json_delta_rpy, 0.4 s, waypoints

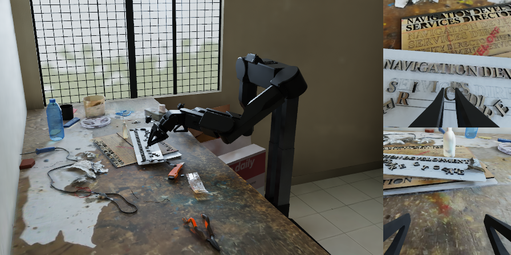R 441 -244 43, 93 -1 -37, -1 -100 1, 99. L 623 -43 52, 69 -4 -72, -4 -100 1, 14. Camera 1046 1679 777, -33 -88 -34, -94 35 0

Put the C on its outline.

{"left": {"position": {"x": 12.8, "y": 13.0, "z": 1.3}, "rotation": {"roll": 0.0, "pitch": 0.2, "yaw": -6.2}, "grip": 0.11}}
